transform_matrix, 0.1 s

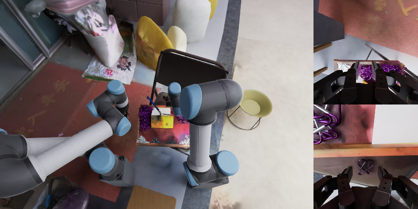R 488 -65 10, 29 -1 -96, 3 100 0, 52. L 281 229 172, 0 0 -100, 100 2 0, 26. Camera -176 13 1062, 52 3 -86, 2 -100 -2
right matrix: -0.956 0.035 0.290 0.488 0.033 0.999 -0.010 -0.065 -0.290 0.000 -0.957 0.010; gripper: 0.052
left matrix: -0.016 1.000 0.001 0.281 1.000 0.016 0.000 0.229 0.000 0.001 -1.000 0.172; gripper: 0.026

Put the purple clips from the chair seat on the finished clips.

right matrix: -0.956 0.035 0.290 0.489 0.033 0.999 -0.010 -0.065 -0.290 0.000 -0.957 0.007; gripper: 0.053
left matrix: -0.017 1.000 0.000 0.281 1.000 0.017 0.000 0.229 0.000 0.000 -1.000 0.172
